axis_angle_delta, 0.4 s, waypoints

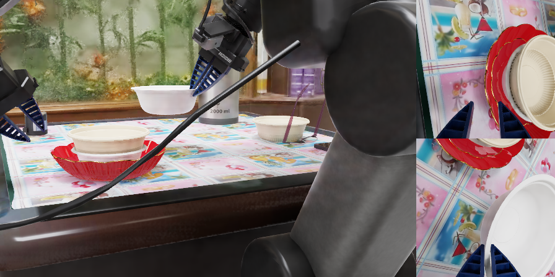R 409 15 145, 39 41 -82, 69 46 56, 6. L 346 342 89, 43 -56 -71, -16 -82 55, 25. Camera -490 409 222, 89 -42 -18, -42 -91 0

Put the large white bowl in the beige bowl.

right position: -7.2 11.3 0.1; rotation: 0.00 0.00 1.00 23.1; gripper: 0.0
left position: 0.0 0.0 0.0; rotation: -0.15 0.99 -0.02 0.1; gripper: 2.5
